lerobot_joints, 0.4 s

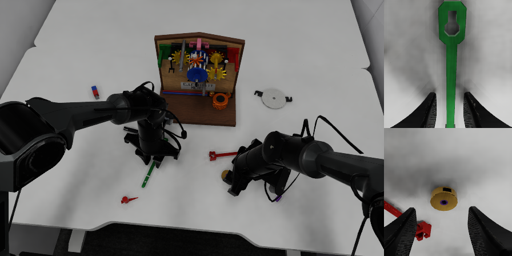R joints 26 103 -46 30 25 112, 277 -121 44, 14 32 -94, -92 39 0, 47. L joints -34 124 -81 -2 60 -19, 298 91 14, -18 4 -98, -24 -97 0, 24. Camera 16 -43 702, 50 5 -87, 10 -99 0
{"right_j1.pos": 25.8, "right_j2.pos": 102.8, "right_j3.pos": -45.9, "right_j4.pos": 29.9, "right_j5.pos": 24.7, "right_j6.pos": 111.9, "right_grip.pos": 47, "left_j1.pos": -33.6, "left_j2.pos": 124.4, "left_j3.pos": -81.2, "left_j4.pos": -2.2, "left_j5.pos": 59.7, "left_j6.pos": -18.9, "left_grip.pos": 24}

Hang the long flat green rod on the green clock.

{"right_j1.pos": 25.8, "right_j2.pos": 102.8, "right_j3.pos": -45.9, "right_j4.pos": 29.9, "right_j5.pos": 24.7, "right_j6.pos": 111.9, "right_grip.pos": 46, "left_j1.pos": -33.5, "left_j2.pos": 124.3, "left_j3.pos": -80.9, "left_j4.pos": -2.2, "left_j5.pos": 59.6, "left_j6.pos": -18.9, "left_grip.pos": 0}
